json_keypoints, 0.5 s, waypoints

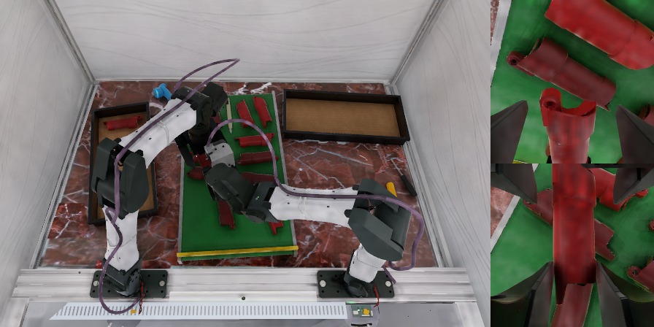R 259 71 124, 76 41 -50, 48 -88 0, 36. L 332 110 112, 15 7 -99, 47 -88 0, 74. Camera -182 6 952, 51 -1 -86, 0 -100 1
{"right": {"points": [167.8, 21.5, 183.6, 246.2, 95.7, 124.1, 272.8, 46.6, 124.1]}, "left": {"points": [314.1, 101.2, 230.3, 353.8, 68.6, 112.1, 309.4, 151.4, 111.7]}}

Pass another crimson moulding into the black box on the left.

{"right": {"points": [167.7, 21.6, 183.7, 250.7, 87.1, 124.1, 267.8, 55.5, 124.1]}, "left": {"points": [313.0, 101.9, 234.3, 352.9, 70.2, 116.7, 310.3, 149.7, 115.4]}}
